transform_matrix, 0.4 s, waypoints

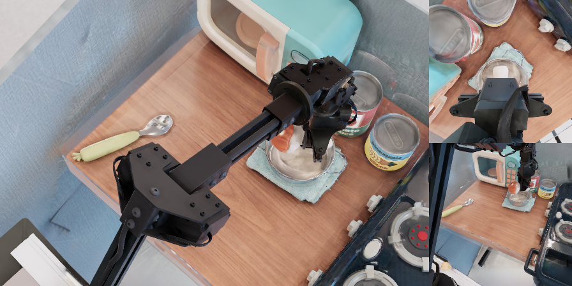R 426 -18 74, 0 0 -100, -74 -67 0, 13. Camera 50 -174 864, 32 28 -90, 66 -75 0
matrix: 0.673 -0.739 -0.003 0.426 -0.739 -0.673 0.003 -0.018 -0.004 0.000 -1.000 0.074; gripper: 0.013

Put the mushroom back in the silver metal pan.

matrix: 0.668 -0.744 -0.016 0.427 -0.744 -0.668 0.006 -0.019 -0.015 0.008 -1.000 0.059; gripper: 0.000
